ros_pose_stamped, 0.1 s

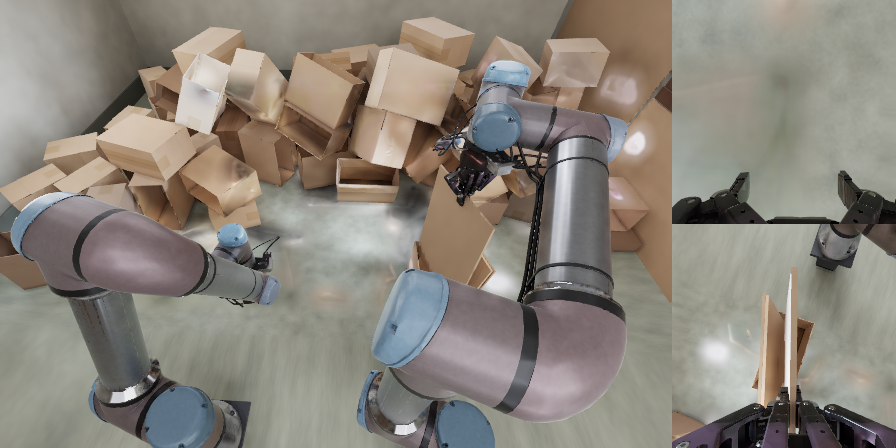R 483 -326 499, -5 -1 -100, -30 95 1, 7. L 435 277 73, 0 0 -100, -100 -9 0, 88. Camera -116 -35 1074, 66 3 -75, 5 -100 0
right_pose: {position: {x: 0.4830, y: -0.3264, z: 0.4985}, orientation: {x: 0.154, y: -0.988, z: 0.001, w: 0.027}}
right_gripper: {position: 0.0066}
left_pose: {position: {x: 0.4352, y: 0.2770, z: 0.0727}, orientation: {x: -0.737, y: 0.676, z: -0.002, w: 0.000}}
left_gripper: {position: 0.0876}

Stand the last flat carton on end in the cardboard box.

right_pose: {position: {x: 0.4702, y: -0.3300, z: 0.4785}, orientation: {x: 0.154, y: -0.988, z: 0.000, w: 0.014}}
right_gripper: {position: 0.0000}
left_pose: {position: {x: 0.4354, y: 0.2770, z: 0.0860}, orientation: {x: -0.737, y: 0.675, z: -0.003, w: 0.000}}
